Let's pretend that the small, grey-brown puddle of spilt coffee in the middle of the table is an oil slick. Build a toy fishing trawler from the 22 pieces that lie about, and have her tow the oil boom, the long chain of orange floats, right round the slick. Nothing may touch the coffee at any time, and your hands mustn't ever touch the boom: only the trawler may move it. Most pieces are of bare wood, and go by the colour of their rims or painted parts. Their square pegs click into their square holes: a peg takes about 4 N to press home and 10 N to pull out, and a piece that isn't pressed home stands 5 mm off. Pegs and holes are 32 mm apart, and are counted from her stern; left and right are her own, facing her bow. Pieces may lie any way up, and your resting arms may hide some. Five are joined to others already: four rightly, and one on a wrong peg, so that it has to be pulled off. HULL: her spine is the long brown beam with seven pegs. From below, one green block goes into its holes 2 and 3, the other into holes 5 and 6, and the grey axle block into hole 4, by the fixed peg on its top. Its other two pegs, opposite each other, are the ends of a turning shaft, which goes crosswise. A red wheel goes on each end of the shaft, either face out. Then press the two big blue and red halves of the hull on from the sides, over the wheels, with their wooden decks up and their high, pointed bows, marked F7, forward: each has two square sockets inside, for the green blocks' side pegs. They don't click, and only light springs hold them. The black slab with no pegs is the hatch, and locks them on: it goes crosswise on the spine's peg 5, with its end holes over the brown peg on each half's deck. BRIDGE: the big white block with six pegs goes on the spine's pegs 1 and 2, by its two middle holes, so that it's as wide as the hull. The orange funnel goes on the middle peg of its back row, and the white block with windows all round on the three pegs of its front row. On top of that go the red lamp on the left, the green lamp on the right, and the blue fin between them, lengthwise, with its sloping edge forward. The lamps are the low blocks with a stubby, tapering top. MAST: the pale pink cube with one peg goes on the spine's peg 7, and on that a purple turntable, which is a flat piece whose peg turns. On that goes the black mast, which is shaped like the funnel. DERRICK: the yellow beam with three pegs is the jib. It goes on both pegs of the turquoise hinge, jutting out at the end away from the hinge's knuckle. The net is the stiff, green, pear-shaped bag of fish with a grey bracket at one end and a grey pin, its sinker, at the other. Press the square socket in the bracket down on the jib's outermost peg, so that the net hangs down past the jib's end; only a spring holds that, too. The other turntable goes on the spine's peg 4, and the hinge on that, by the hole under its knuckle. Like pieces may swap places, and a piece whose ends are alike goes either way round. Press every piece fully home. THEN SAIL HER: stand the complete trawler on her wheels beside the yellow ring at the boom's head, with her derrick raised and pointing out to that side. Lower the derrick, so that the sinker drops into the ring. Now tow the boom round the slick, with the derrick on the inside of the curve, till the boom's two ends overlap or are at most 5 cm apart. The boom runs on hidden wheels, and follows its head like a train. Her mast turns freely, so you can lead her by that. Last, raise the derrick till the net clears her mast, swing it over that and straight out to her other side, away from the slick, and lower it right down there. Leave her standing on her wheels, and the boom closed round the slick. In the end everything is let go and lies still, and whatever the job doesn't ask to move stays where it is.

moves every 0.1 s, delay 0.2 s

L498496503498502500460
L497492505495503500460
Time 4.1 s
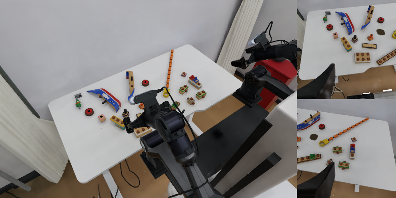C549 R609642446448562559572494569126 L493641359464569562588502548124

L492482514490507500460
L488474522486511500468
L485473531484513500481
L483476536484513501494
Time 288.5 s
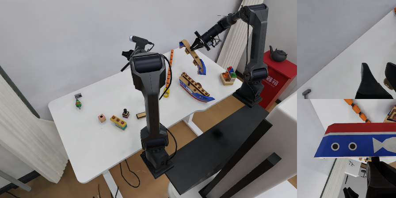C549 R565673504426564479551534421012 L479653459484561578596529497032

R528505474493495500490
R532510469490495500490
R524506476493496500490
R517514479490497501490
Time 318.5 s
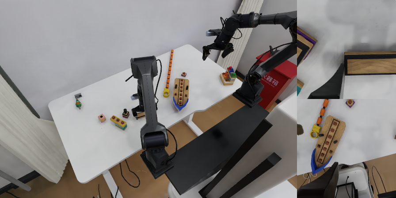C549 R585659466487598513595508529114 L491730418500600498594500535095

hold
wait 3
R499493501 L500492500
R499486501 L500485500
R499470501 L507473507500503500490
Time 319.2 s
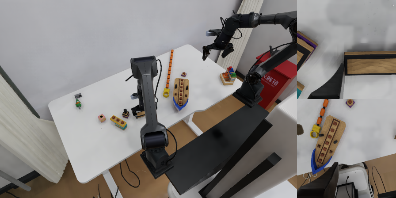C549 R586659466487598513595508529114 L491730419500600499594500535095

R498458501 L515463513500506500490
R499463500 L525466518499509500490
R500473499 L531473524499512500490
R501482499 L533479524499512500490
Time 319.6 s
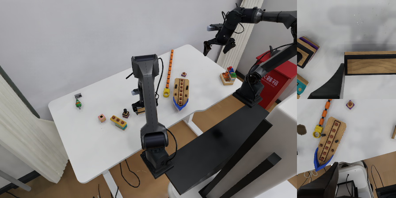C549 R585651466488598513595508529114 L493723423500600501595500532095

R499488500 L534480522499512500490
R498493500 L536480520499512500490
R498495501 L536480518498512500490
R498496501 L537480515498512500490
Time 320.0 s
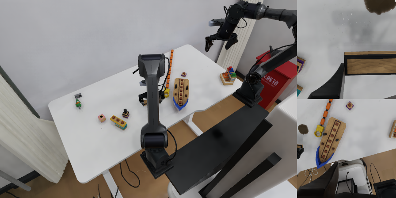C549 R586645466488598513595508529114 L501717431499600502598500520095

R498496501 L538480512498512500490
R498496501 L538482510498512500490
R498497501 L539482509497511500490
R498498500 L540483507497511500490
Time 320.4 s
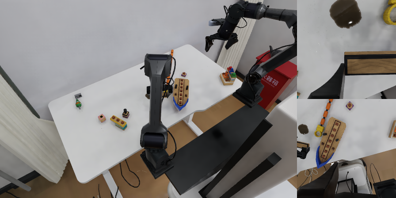C549 R586645466488598513595508529114 L514710439499600503600501505095

L540484506497510500490
L542488505498509500490
L543491506498508500490
L543494505497507500490
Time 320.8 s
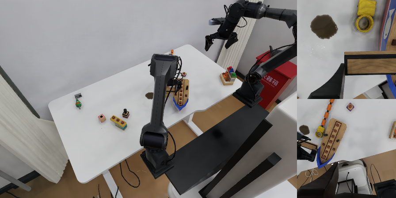C549 R586644466487598513595508529114 L526704444499600503600501493095

L529496501497504500490
L523503500497501501490
L520509500
L521511501
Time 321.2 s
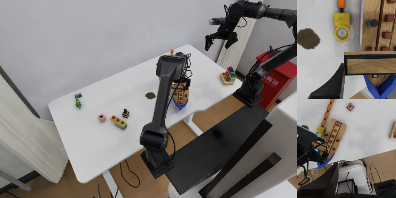C549 R586644466487598513595508529114 L538703447500600503599501485095

L519509499
L516507499
L512504499
L508505498
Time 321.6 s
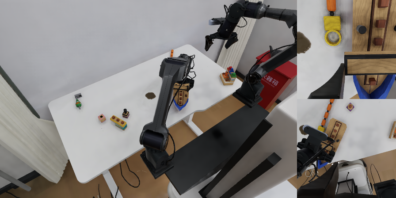C549 R586644466487598513595508529114 L543706449499600502599501486095

L505506496
L504507496
L503508497
L504508498
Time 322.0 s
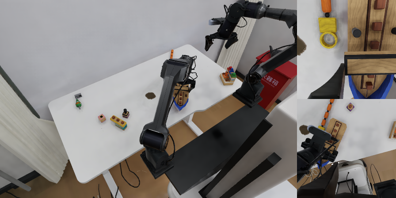C549 R586644466487598513595508529114 L546709449499600501599501486095

L504504498
L504501498
L504499499
L504499499
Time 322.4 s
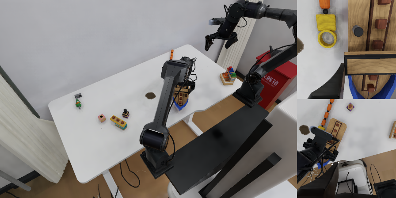C549 R586644466487598513595508529114 L546711449499600500599501486095

L504499499
L504498499
L503499499
L502499500
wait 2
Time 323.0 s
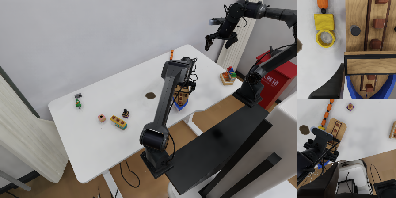C549 R586644466487598513595508529114 L547711448499600500599501486095

hold
L500500497
L500500494499501500490
L499501491
L499500492
L498501494499501500490
L498503495
